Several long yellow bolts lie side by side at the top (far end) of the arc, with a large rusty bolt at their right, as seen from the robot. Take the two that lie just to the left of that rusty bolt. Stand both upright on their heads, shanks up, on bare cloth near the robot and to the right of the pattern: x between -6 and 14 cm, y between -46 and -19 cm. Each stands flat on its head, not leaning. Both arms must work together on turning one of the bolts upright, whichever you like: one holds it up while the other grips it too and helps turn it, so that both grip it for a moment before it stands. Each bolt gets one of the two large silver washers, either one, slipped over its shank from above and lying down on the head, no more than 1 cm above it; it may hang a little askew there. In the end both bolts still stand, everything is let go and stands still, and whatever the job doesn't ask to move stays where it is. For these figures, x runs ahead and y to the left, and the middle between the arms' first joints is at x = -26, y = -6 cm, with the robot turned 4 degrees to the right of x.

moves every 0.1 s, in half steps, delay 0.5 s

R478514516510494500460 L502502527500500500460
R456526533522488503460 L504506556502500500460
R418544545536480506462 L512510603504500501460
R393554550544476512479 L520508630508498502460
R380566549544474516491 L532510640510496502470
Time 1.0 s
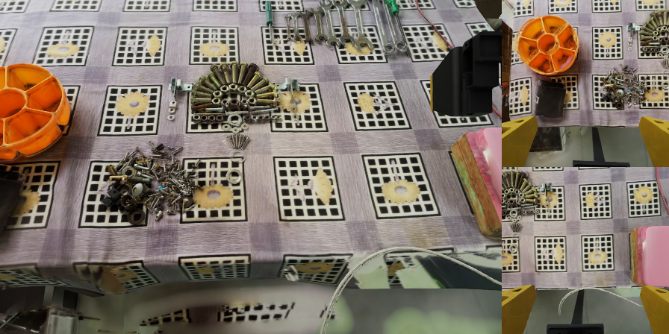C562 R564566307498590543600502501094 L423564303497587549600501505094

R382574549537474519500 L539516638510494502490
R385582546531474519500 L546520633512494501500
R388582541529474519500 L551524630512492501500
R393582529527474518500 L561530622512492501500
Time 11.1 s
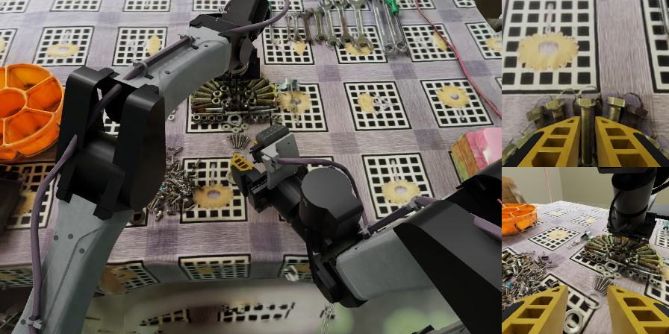C562 R500615321442520579580501559034 L493636385498579561600500503012

R493478513507500506500
R491478512507500506500 L501458504507500497500
R491480512505500503500 L504414509514500493500
R493480513505500503500 L504390509518500492500
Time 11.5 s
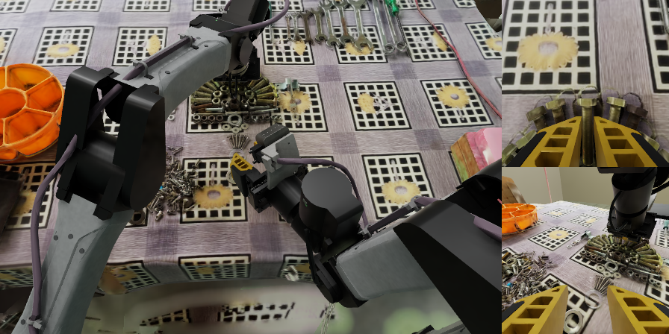C562 R500615321442520579580501559034 L493636385498579561600500503010

R493480513505500505500 L506364512523500489500
R493478513507500506500 L506336501524498485500
R491478512507500506500 L506320491522496482500
R491478512505500505500 L504356448503486478500
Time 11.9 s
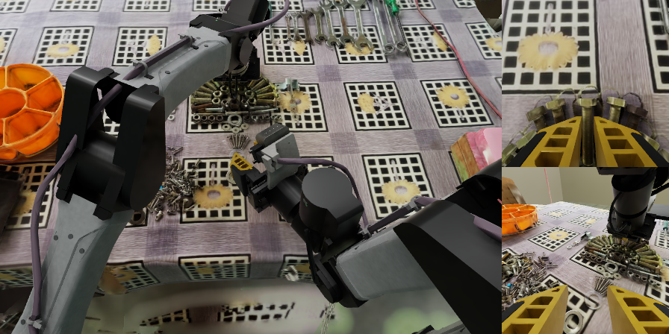C562 R500615322442520579580501559034 L493636385498579561600500503010

R493480513505500503500 L503400413483478474500
R493480513505500503500 L503436388472470471500
R491478512507500506500 L502452382468464470500
R491478512507500506500 L497448376467458472500
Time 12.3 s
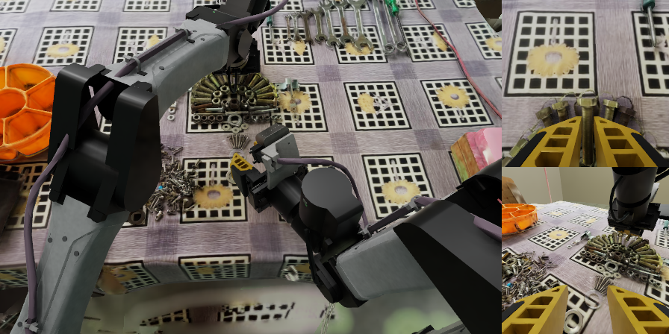C562 R500615322442520579580501559034 L493626385500577563600497504010

R493478513505500505500 L495438378471454473500
R493480513505500503500 L491430377474450478500
R493480513505500505500 L487428374473448482500
R491478512507500506500 L488430389479452485500
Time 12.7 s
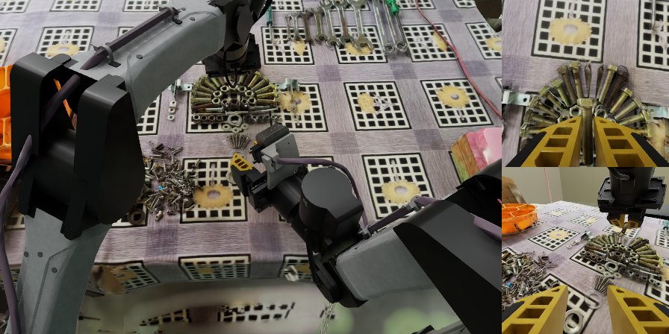C562 R500615321442520579580501559034 L491623366496589546598495519010

R491478512507500506500 L490436406485456486500
R493478513505500505500 L500452453496470489500
R493480513505500503500 L510466490506484491500
R491480512505500503500 L516478512510492494500
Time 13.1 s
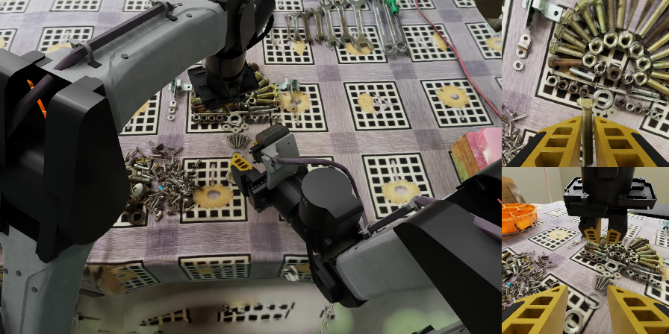C562 R500615321442520579580501559034 L487621342490597520591501542010

R491478512507500506500 L516484518509498496500
R493476513507500506500 L516488522511500496500
R493478513507500506500 L514490522511500498500
R493478513505500505500 L510488519509500498500
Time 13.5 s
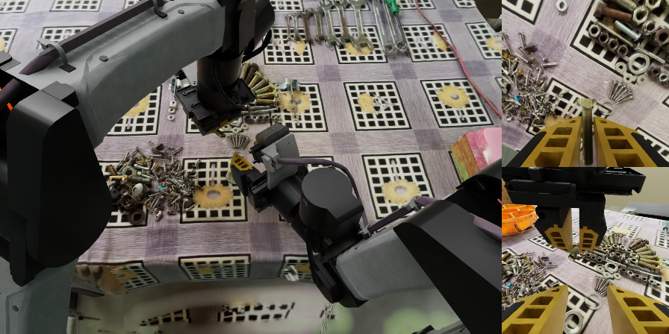C562 R500615321442520579580501559034 L486618332488599509582505557010

R491480512505500503500 L507484516508500500500
R491478512505500505500 L505480515509500498500
R493476513507500506500 L505478515509500498500
R493476513507500506500 L505478515509500498500
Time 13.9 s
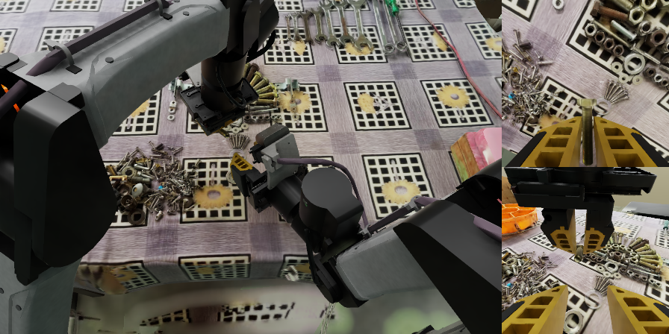C562 R500615322442520579580501559034 L488619333488599510582504558010

R493478513507500506500 L505478515509500498500
R491478512507500506500 L505478515509500498500
R491478512505500505500 L503478515509500498500
R493480513505500503500 L502482511506500499500
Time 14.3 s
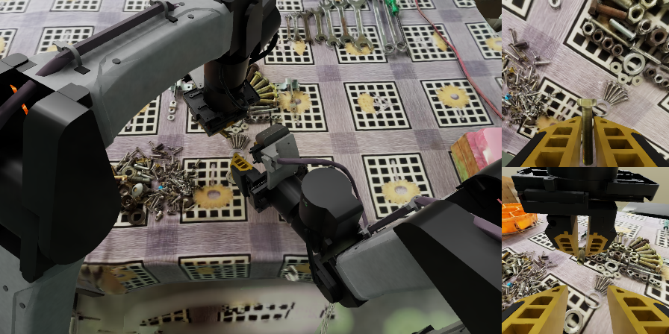C562 R500615321442520579580501559034 L488619333488599510582504557010

R493480513505500505500 L502484509506500499500
R493478513507500506500 L502484509506500499500
R491478512507500506500 L502486509
R491478512505500505500 L502486509
R493480513505500503500 L502486509
R493480513505500505500 L502486509
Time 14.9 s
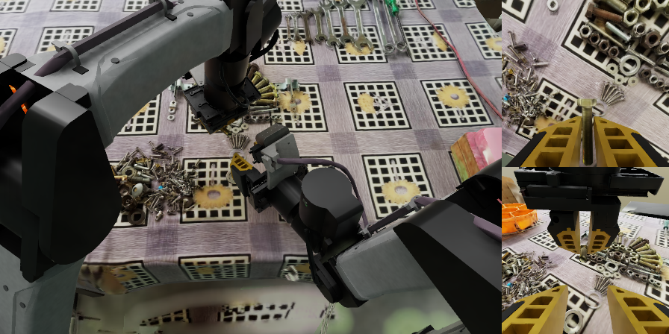C562 R500615321442520579580501559034 L488619334489599511582503558009

R493478513507500506500 L502486509
R491478512507500506500 L501488506
R491478512505500505500 L502492502
R493480513505500503500 L502492502
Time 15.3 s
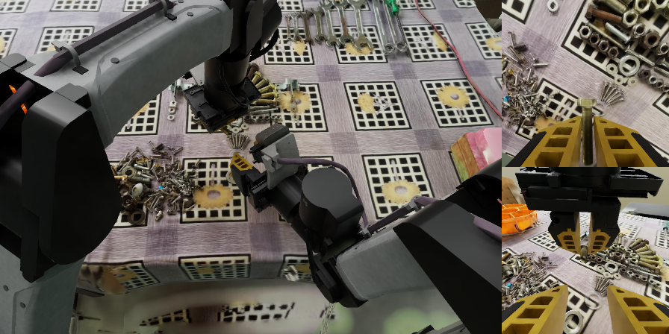C562 R500615321442520579580501559034 L488619334488599511582503558009

R493480513505500503500 L500492502
R493478513507500506500 L500492502
R493478513507500506500 L500492502
R491478512507500506500 L500492502
